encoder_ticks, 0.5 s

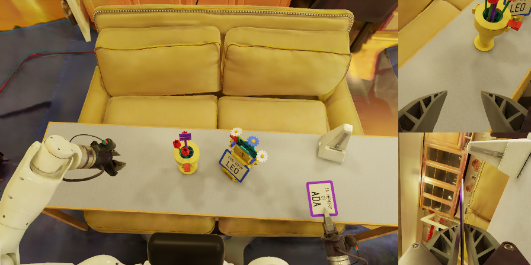R joints -119 -59 120 -47 80 30 85, 273 -499 306, 95 20 23, 27 -24 -93, 3. L joints 6 3 -15 -113 -46 54 -57, 398 278 468, 32 -39 -87, -77 -64 0, 44. Camera 12 -34 1450, 46 2 -89, 4 -100 -1
692,1382,3416,1508,2955,2386,3016,3,2111,2078,1880,768,1519,2659,1399,44

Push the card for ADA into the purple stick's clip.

684,1382,3389,1254,2892,2300,2991,0,2111,2078,1880,768,1519,2659,1399,44
